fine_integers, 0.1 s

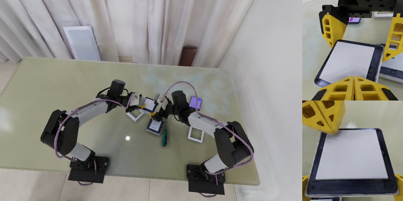R 308 -14 114, 28 80 -53, 94 -33 0, 86. L 305 54 142, 16 -85 -49, -97 -6 -21, 0. Camera -104 -5 914, 50 2 -87, 8 -100 3
30758,-1400,11422,-19150,-13515,-10586,8576,30490,5371,14154,15957,-16971,11420,0

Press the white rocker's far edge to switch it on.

30728,-1226,11754,-18965,-13550,-10615,4511,30487,5408,14102,16231,-16946,11154,0
